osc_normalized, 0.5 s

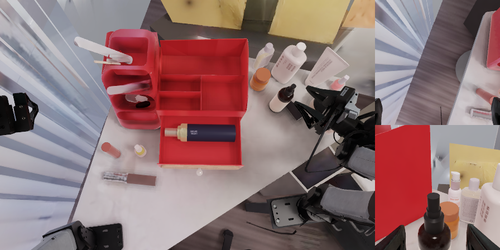R 281 -320 138, 74 67 -4, 67 -74 1, 54. L 280 350 296, 46 -1 -89, -3 -100 0, 98. Camera 57 23 798, 28 -4 -96, -14 -99 0

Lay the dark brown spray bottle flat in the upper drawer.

[0.096, 0.071, -0.037, 0.004, -0.001, 0.012, -0.10, 0.000, 0.000, 0.000, 0.000, 0.000, 0.000, -1.00]
